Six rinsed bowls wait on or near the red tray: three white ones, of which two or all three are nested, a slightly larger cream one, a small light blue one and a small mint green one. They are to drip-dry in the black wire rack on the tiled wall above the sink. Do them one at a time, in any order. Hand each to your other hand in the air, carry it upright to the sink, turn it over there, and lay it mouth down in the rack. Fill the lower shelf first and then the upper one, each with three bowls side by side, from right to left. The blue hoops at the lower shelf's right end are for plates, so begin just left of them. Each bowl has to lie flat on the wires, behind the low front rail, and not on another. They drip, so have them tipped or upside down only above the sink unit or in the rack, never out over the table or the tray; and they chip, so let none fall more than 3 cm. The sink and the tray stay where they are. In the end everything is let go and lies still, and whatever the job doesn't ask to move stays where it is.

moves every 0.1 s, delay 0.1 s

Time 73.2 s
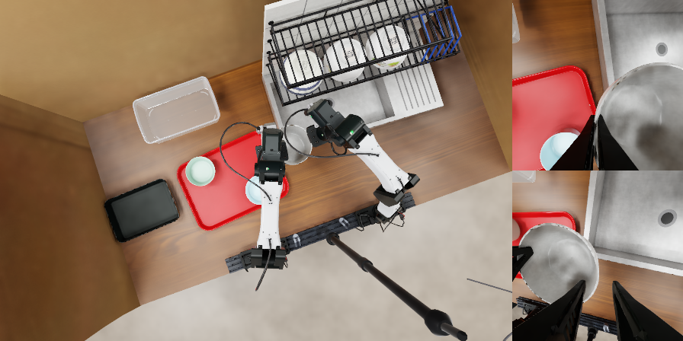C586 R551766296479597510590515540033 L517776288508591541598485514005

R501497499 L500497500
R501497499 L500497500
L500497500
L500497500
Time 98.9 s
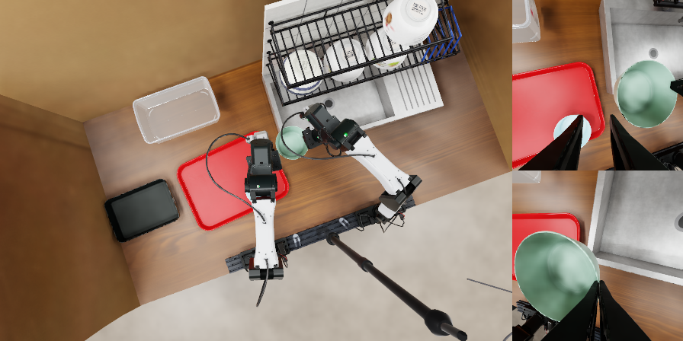C586 R548773298474596512589518542003 L506764276508589546596481519031

R546456537529492486500 L478566452496499499500
R544439531536490482500 L479567451496498498500
R536428519541488480500 L478564450497497498500
R530425511543488478500 L478563450497497498500
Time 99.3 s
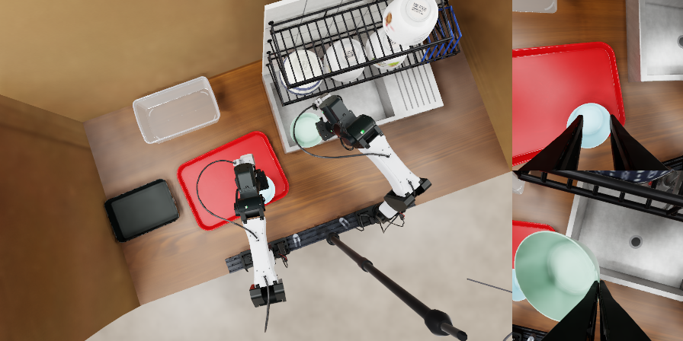C586 R561759308484591539585493552003 L498784260505589545595482526031

R525428505543489476500 L482558455497498498500
R525431505542491475500 L486552460498499498500
R529435503541493474500 L491540471
R532441500540494471500 L496531478498502498500
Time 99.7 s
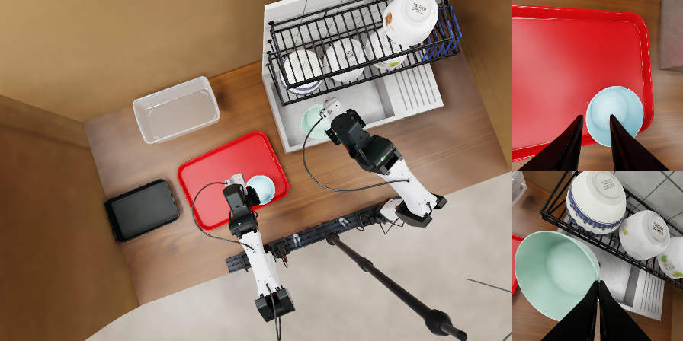C586 R565733310488566575574456551003 L491798246502590545593482533031

R533445497539495470500 L500520488499503498500
R533446495538495468500 L503514493499503498500
R534448493536496466500 L503511496499503498500
R533451491535496464500 L503511497499502498500
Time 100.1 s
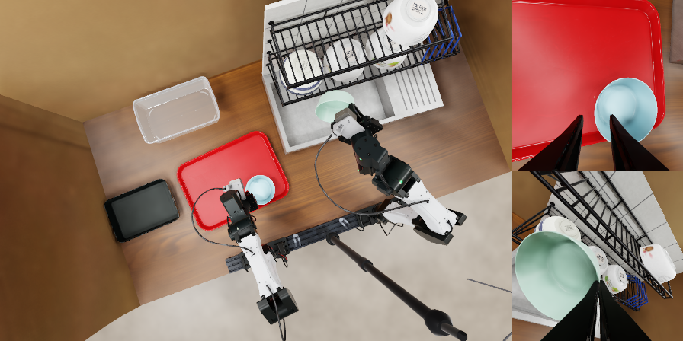C586 R572709309489524596562426526003 L490801244502589545593482531031

R530456491533496463500 L503511496499502498500
R528460492532496462500 L503511496498502497500
R521468502532495462500 L503509496498501498500
R511473510532493463500 L502506498
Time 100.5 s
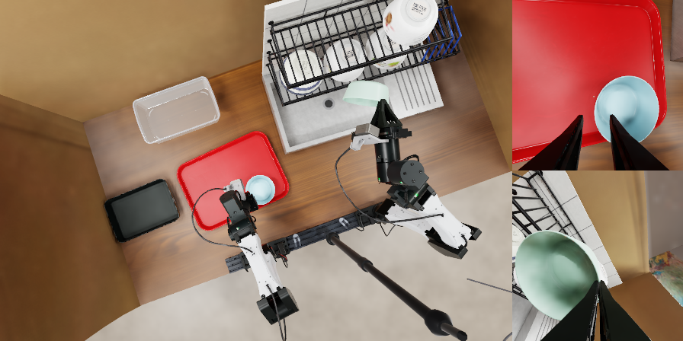C586 R585686306489484598542410490003 L490802244503589545593481530031

R497488530532490464500 L501506499
R485501546532487465500 L500503500
R473520559523487469500 L500502500
R463536568513486473500
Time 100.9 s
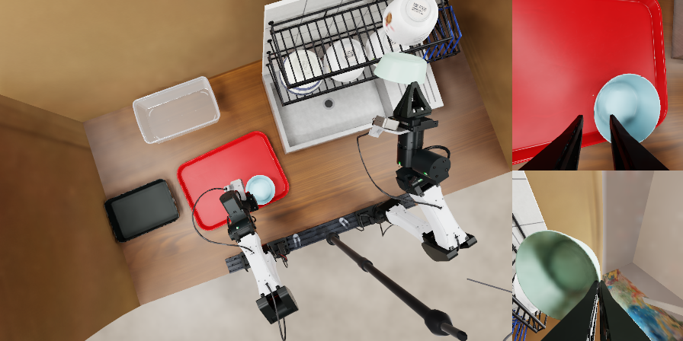C586 R592674317481450584519414453003 L491803243504590544593481530031

R463543565504488481500
R471538559500491489500
R480526543501494495500
R488517533502496498500
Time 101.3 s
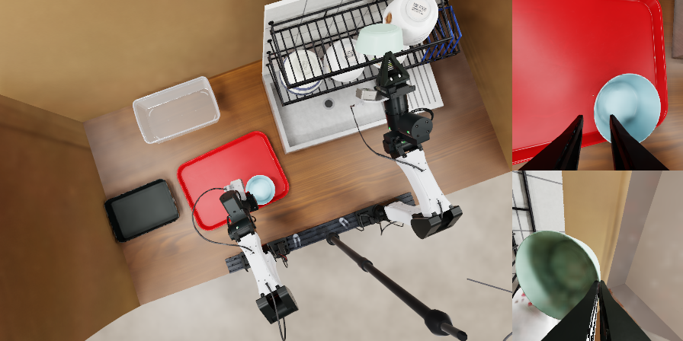C586 R582688338465453581509412453003 L491803243504590544593481530031

R493515524501497500500
R495517521
R497513515
R499508510
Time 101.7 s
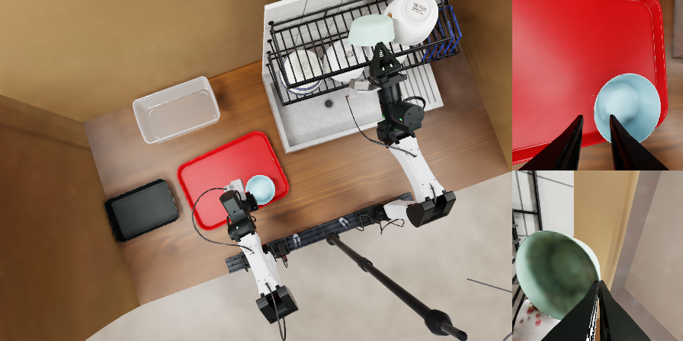C586 R580692344463452580509413452003 L491803243504590544593481530031

R501504506
R501501504
R501502504
R501503504
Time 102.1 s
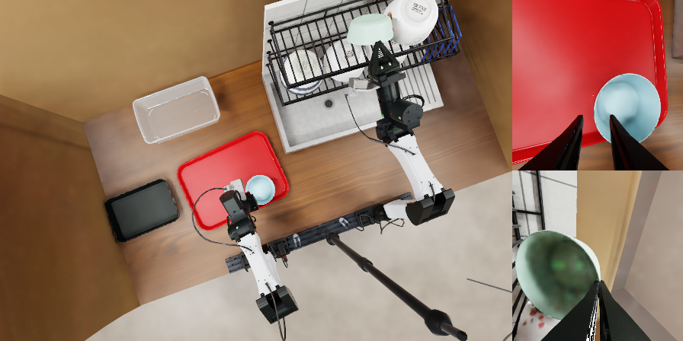C586 R580692344463452579509413451003 L491803243504590544593481530031

R500504504
R500502502
hold
hold
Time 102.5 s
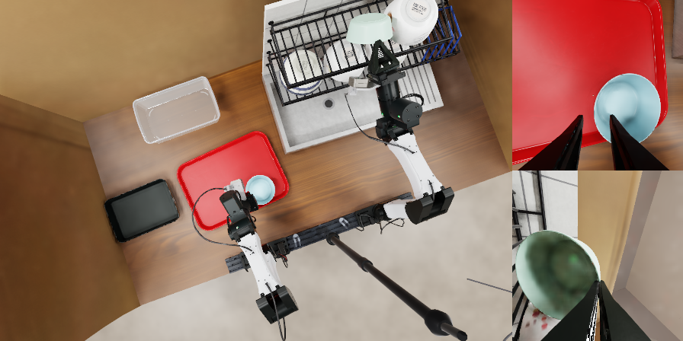C586 R580693345463452580510413452003 L491803243504590544593481530031

hold
R501504497
R502507493
R502511490498500499500
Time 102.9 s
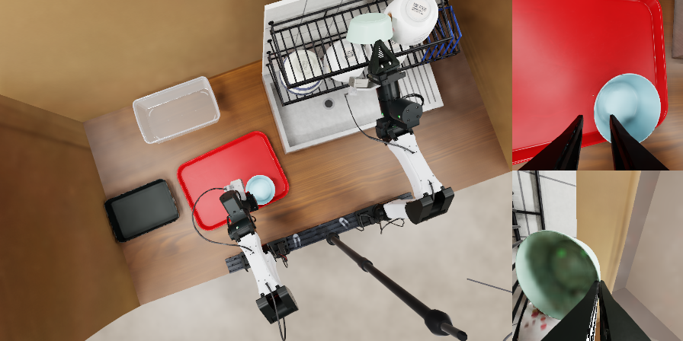C586 R580692345463450579511414450003 L491803243504590544593481530031

R502518489494500498500
R503516486493500498500
R503517485492500498500
R502520487491501498500
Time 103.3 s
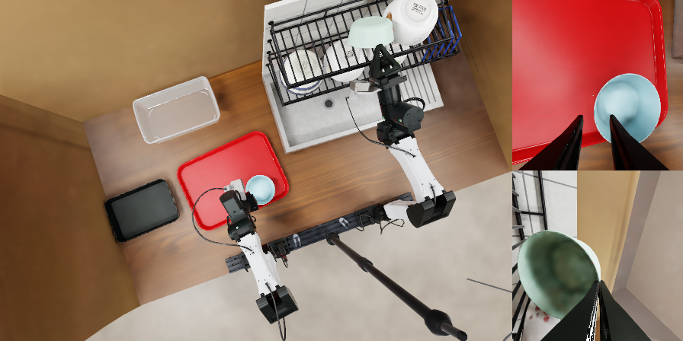C586 R581693342463453580510412453003 L491803243504590544593481530031

R502523489490501498500
R502526491490501498500
R501529492489501498500
R500532493489501498500
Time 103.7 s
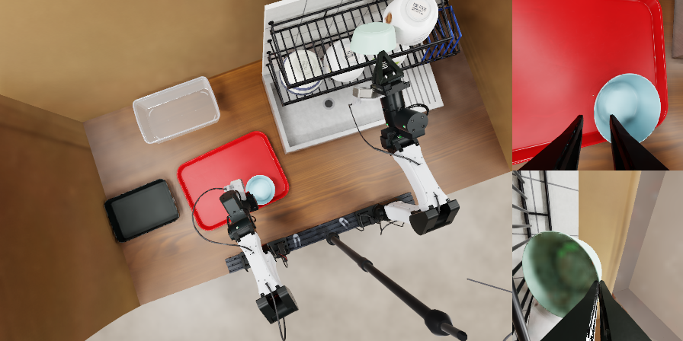C586 R583694338463456582509410456003 L491803243504590544593481530031

R499534494489501498500
R497536496490501498500
R496538498491500498500
R496538500491500498500
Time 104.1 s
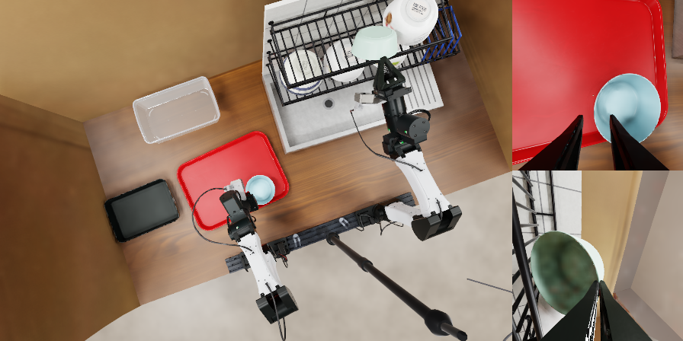C586 R584696335463458583509410458004 L491803243504590544593481530031

R495539501491500498500
R495537502491500497500
R494535504491500497500
R494534505491500497500
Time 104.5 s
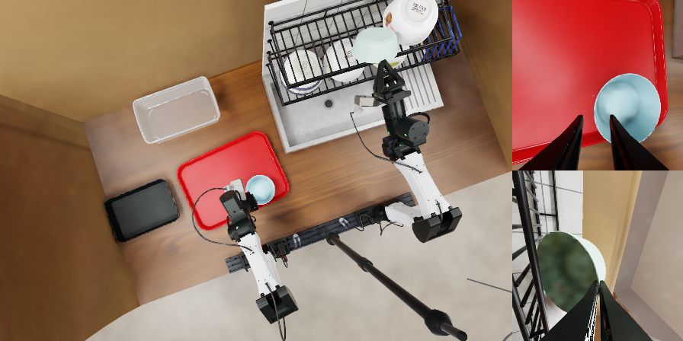C586 R584697334463457583509410458004 L491803243504590544593481530031

R494534505491500497500
R494534505491500497500
R494534505491500497500
R494531506491500498500
R494527508492500498500
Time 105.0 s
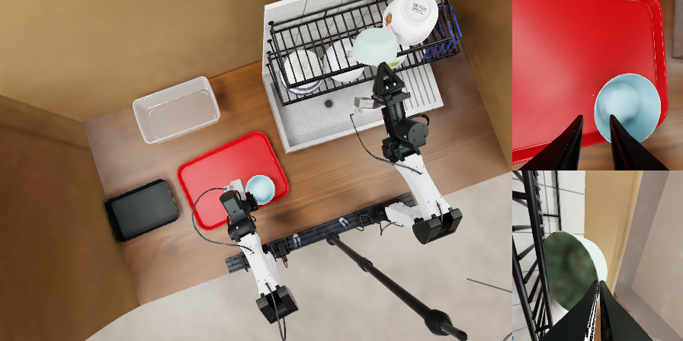C586 R584699333463459583509409459005 L491803243504590544593481530031

R495523508493500498508
R496518507495500498500
R498511506
hold
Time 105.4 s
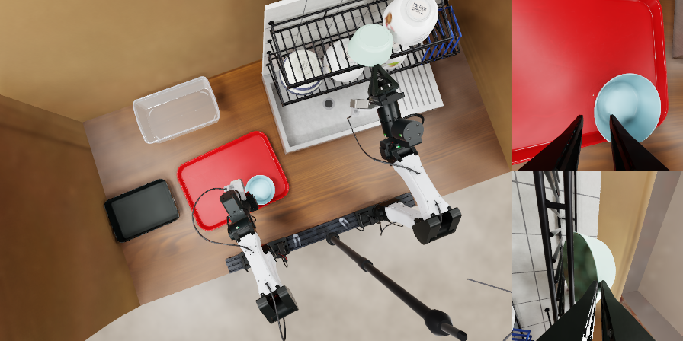C586 R583706335462466586506406466006 L491803243504590544593481530031

R502490497503501501500
R503483494505501502500
R504482493505501502500
R503483493505500502500
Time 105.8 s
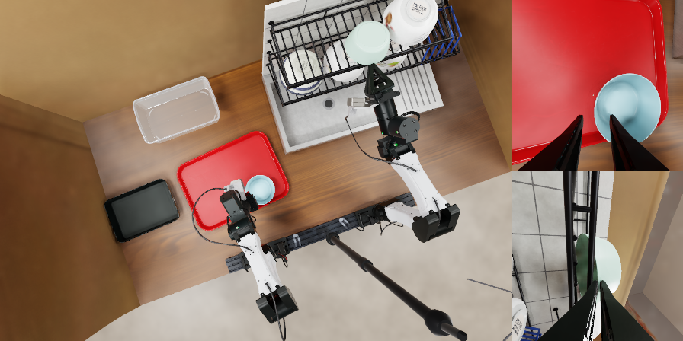C586 R582710336461470587505405469005 L491803243504590544593481530031

R503483493505500502500
R503484494504500502500
R503486495503500501500
R503487495503500501500
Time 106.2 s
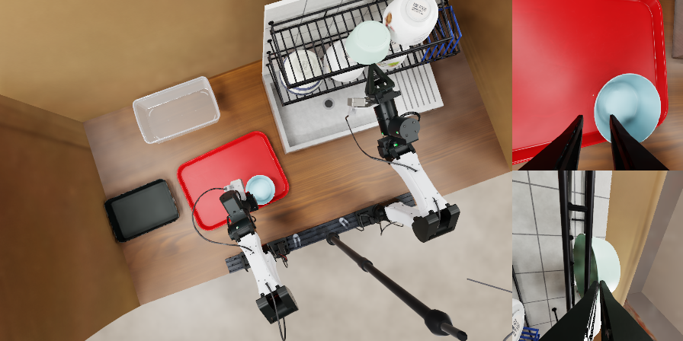C586 R582709336462468587506405468005 L491803243504590544593481530031

R503487495503500501500
R502492494498500500523
R501498494493500499523
R501505491486500498512
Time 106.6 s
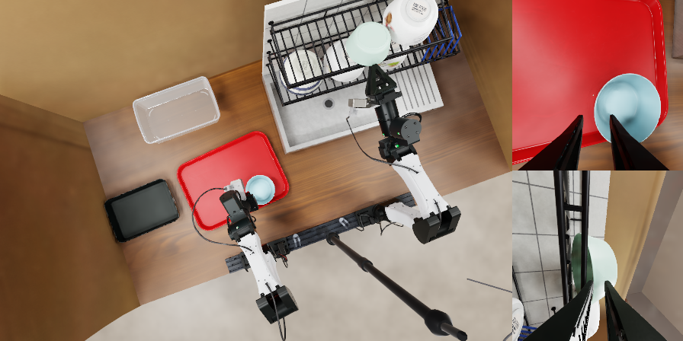C586 R583709335461472588505404472026 L491803243504590544593481530031

R500508489481500497500
R503500481481500498500
R505489473484501499500
R504475482484501499500
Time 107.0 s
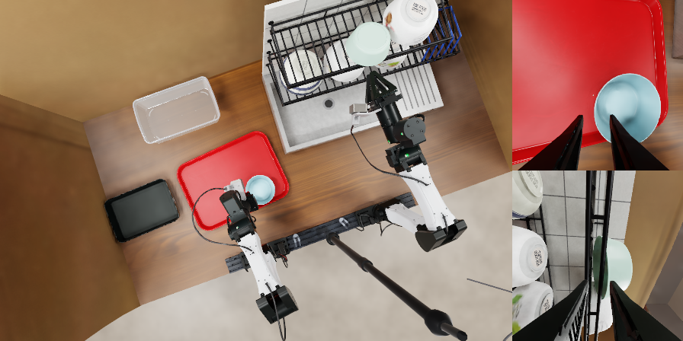C586 R583713329460498592498400497027 L491803243504590544593481530031

R501467495482501499500
R499471506485501499500
R495486513487501499500
R494505515490500499500
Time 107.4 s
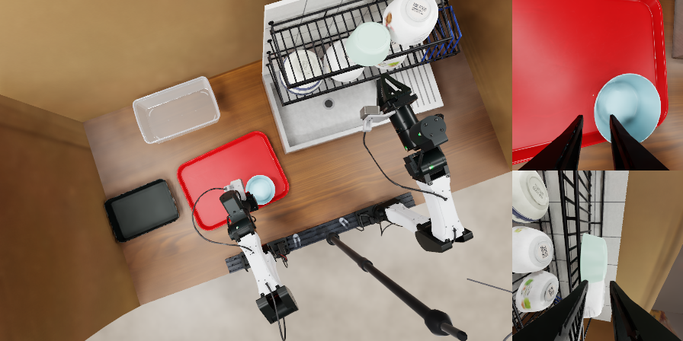C586 R585700325461514591496401514027 L491803243504590544593481530031

R494510513494500499500
R495513510495500499500
R496512509496500499500
R495513509496500499500
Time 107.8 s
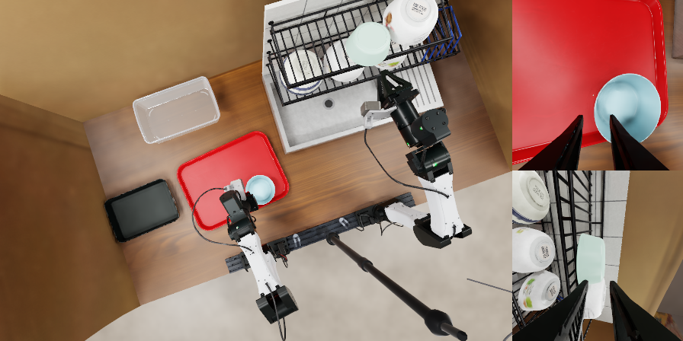C586 R585700326461516591497401516027 L491803243504590544593481530031

R495513509496500499500
R496512507496500499500
R498507504
hold
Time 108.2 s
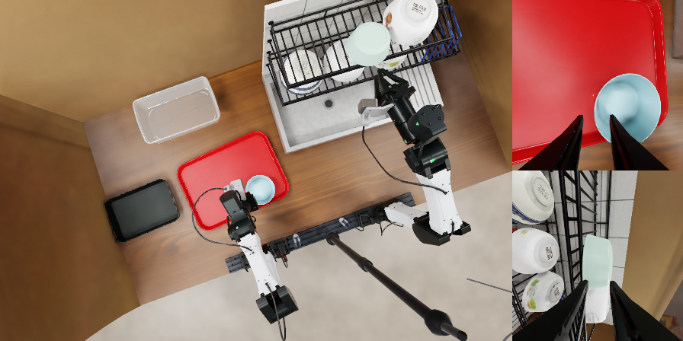C586 R584703328462519590496402519027 L491803243504590544593481530031

R500498499
hold
hold
hold
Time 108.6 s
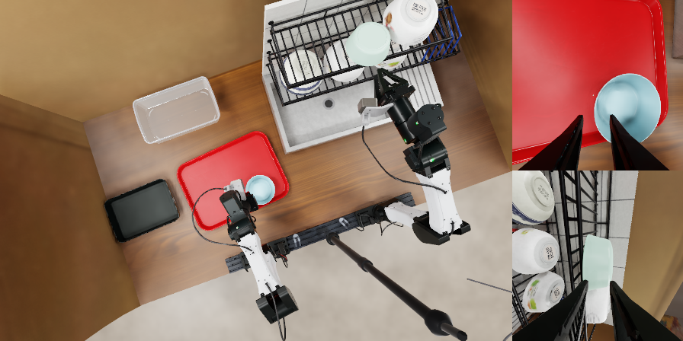C586 R584703328462519590496402519027 L491803243504590544593481530031

R498501507 L502508502
R497501514 L503517503
R496503523 L505527501
R495505527 L507533499497500498500
R495504528 L506529498497500498500
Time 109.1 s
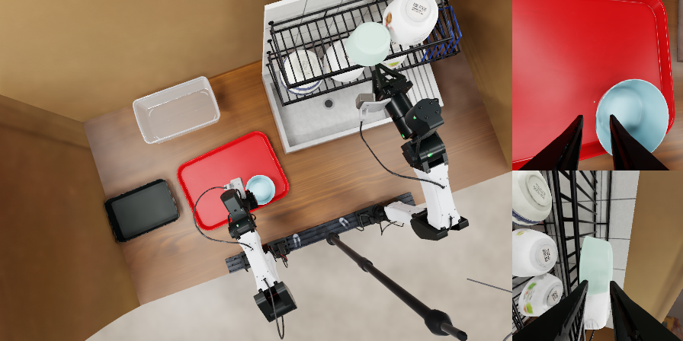C586 R581704333462520590496402520027 L491809246503589546593481530031

R497502528 L505525498
R499500525 L505516497
R499500522 L505510496
R500499514 L504505497
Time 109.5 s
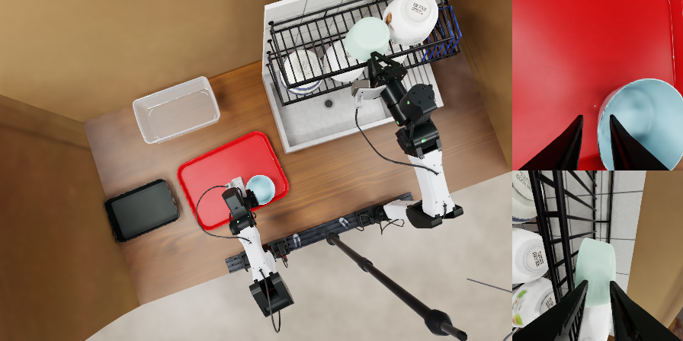C586 R580705341463521591496402521027 L491814246504590544593481531031

R501499508 L503504498
R502497504 L503504498
R502497503 L503504498
R502498503 L503503497
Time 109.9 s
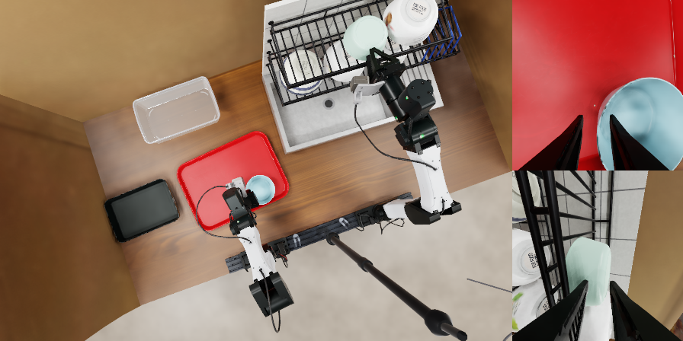C586 R580705343463520591496402520027 L491815246504590544593481531031

R502500503 L502502498
R501500503
R500502502
R499502501
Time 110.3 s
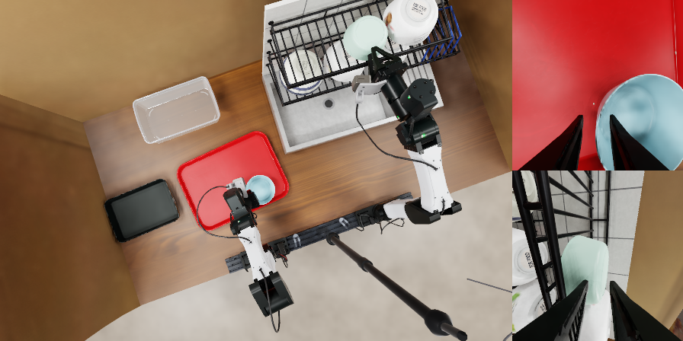C586 R580704343462520590497402520027 L492816245505590543593480531031

hold
hold
hold
hold
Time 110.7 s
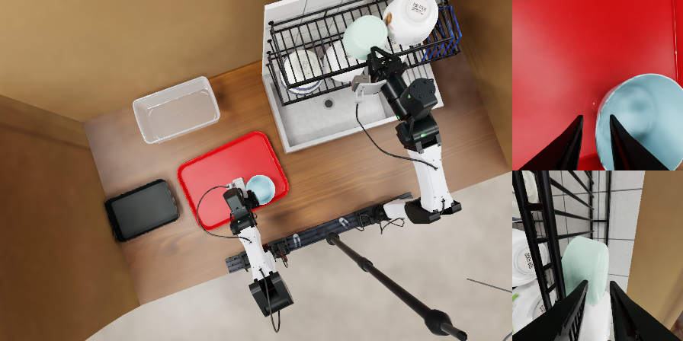C586 R580704343462519590496402519027 L492816245505590543593480531031

hold
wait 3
R503500492500500500506 L500500500500500500469
R506499483500500500506 L500500500501500500469
R510500461498501500500 L500500500501500500489
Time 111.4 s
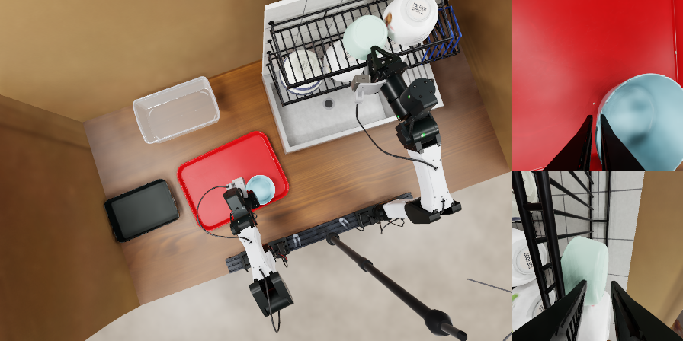C586 R580705343462520590496402520031 L492816245505590543593480531007

R515495440497503502500
R510506427489509507500
R500522426481516513500
R490539444474522517500 L499489500
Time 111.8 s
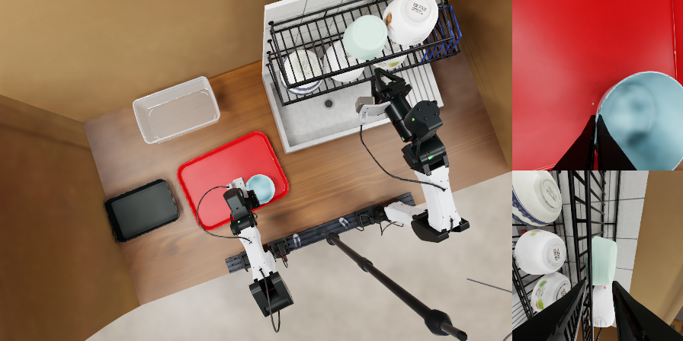C586 R581708321463529588498405531032 L492816245505590544593480531004

R490548464470529519500 L499479500
R488549480468533520500 L500456505
R485541488470535521500 L499434515503500502497
R481532490473536523500 L508425536507502503497
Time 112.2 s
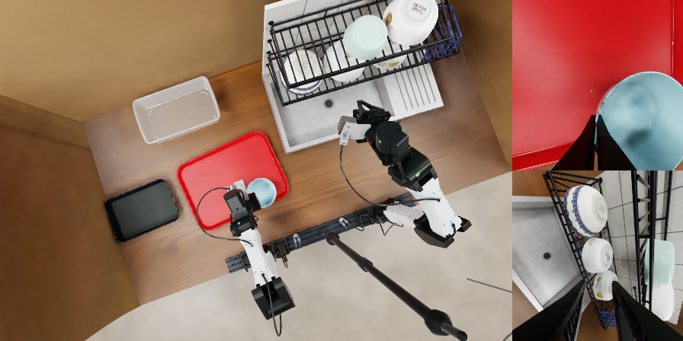C586 R574728310479560577517424563032 L494808242507592538593480531004

R478529488474535525500 L518429548507504503497
R475528487474535525500 L530445557504504501497
R473530486474534525500 L536459562501504499497
R468533484472532525500 L539466565500503499497
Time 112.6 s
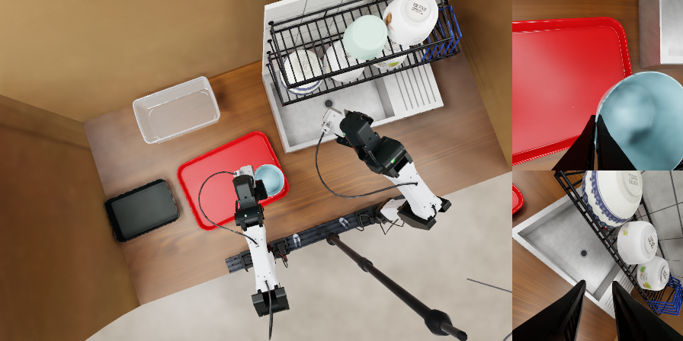C586 R568741306492580560549451572032 L503788260508590543596481521004

R465536481470531525500 L540466566500503499497
R463537479469530525500 L536467562501502500497
R462539477468529524500 L532470557502502500497
R465536476469526522500 L523477541
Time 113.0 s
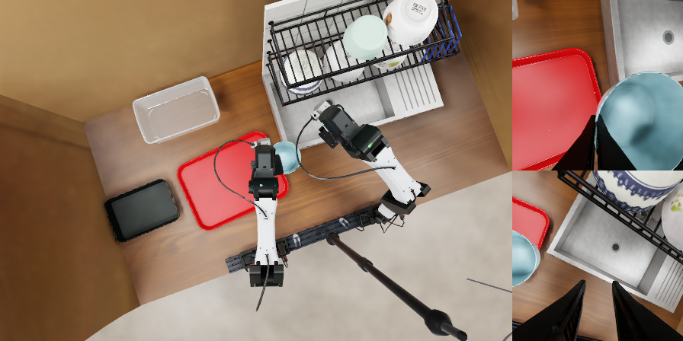C586 R558754302489593535576486563032 L517779281512590541597481514004

R468533477470525520500 L516483530501501500497
R475525480475520515500 L508489517
R482523483479515510500 L503492511
R490517488486510505500 L502495506
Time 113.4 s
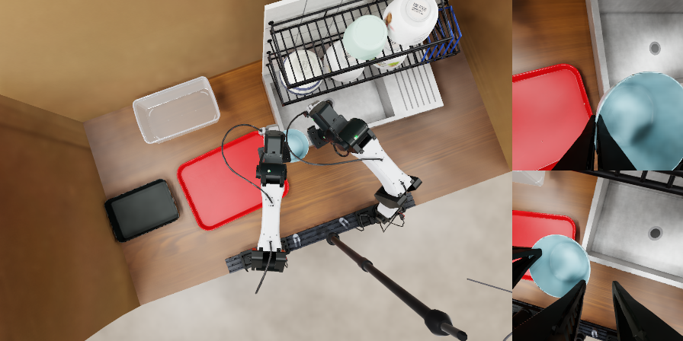C586 R549762297477596516588513547032 L520776287512590542597481513004

R496512492491506503500 L502495505
R499508495494504501500 L502495505
R501506495496503500500 L502495505
R502504495497502499500 L502497504
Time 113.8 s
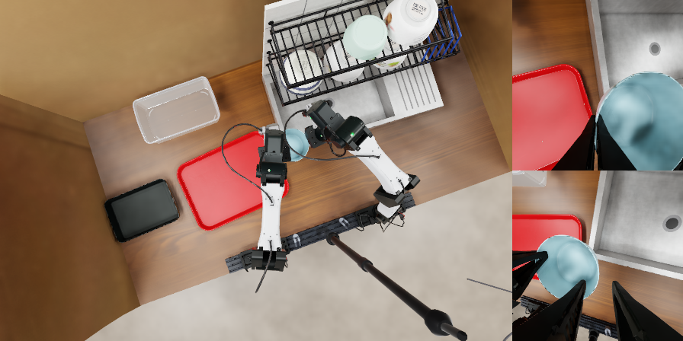C586 R548764296475596512589518542032 L520776288512590542597481513004

R502505495497501499500 L501499502
R502503496
R502502497
R501499498
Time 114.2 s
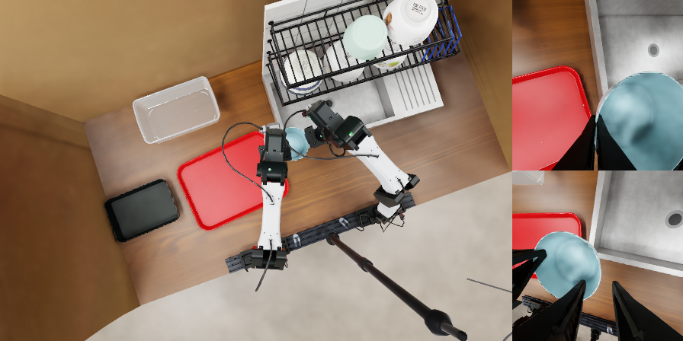C586 R548765295475596510589519541032 L521775288512590542597481513004

R501499499
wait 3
R499504501
R498510501501500501500
R496516502
R496514501501500503500
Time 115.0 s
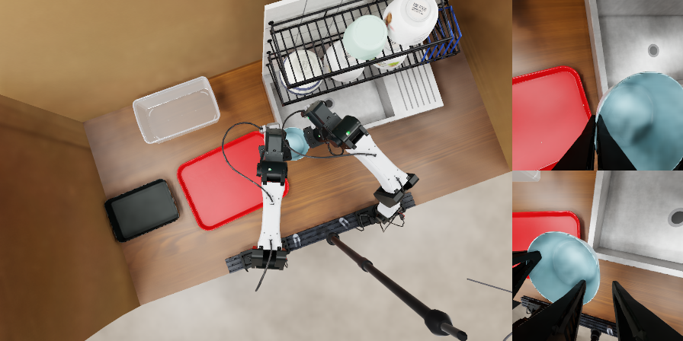C586 R547771296477597508590518540032 L521775288512590542597481513004

R496506500502500503500
R497502499502500503500
R498496500503500503500
R499493500503500503500
